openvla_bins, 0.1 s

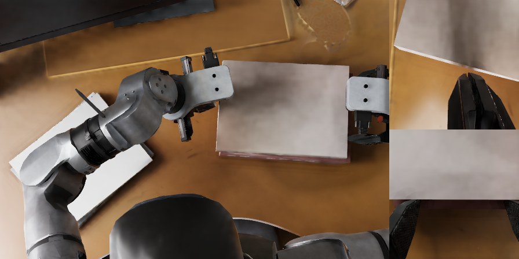R 251 -28 910, -49 11 86, 7 -98 16, 82. L 30 -42 918, 55 5 84, 20 96 -19, 0. Camera 965, 0 -16 -99

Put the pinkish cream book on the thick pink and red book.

128 130 132 127 129 128 254 126 128 133 127 127 127 0
